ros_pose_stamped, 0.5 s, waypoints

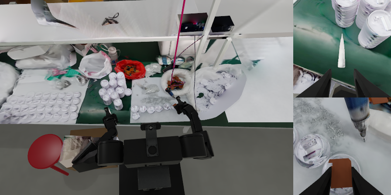R 442 -254 31, 58 33 -74, 49 -87 -1, 31. L 366 282 92, 65 17 -74, 26 -97 1, 37. Camera -182 32 1351, 48 -3 -88, -8 -100 -1
right_pose: {position: {x: 0.4419, y: -0.2541, z: 0.0310}, orientation: {x: -0.903, y: -0.237, z: -0.346, w: 0.094}}
right_gripper: {position: 0.0314}
left_pose: {position: {x: 0.3663, y: 0.2817, z: 0.0924}, orientation: {x: -0.924, y: -0.125, z: -0.359, w: 0.043}}
left_gripper: {position: 0.0368}

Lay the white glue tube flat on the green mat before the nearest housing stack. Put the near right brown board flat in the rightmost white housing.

right_pose: {position: {x: 0.4408, y: -0.2564, z: 0.0269}, orientation: {x: -0.903, y: -0.237, z: -0.347, w: 0.093}}
right_gripper: {position: 0.0211}
left_pose: {position: {x: 0.3662, y: 0.2816, z: 0.0923}, orientation: {x: -0.924, y: -0.125, z: -0.358, w: 0.043}}
left_gripper: {position: 0.0379}
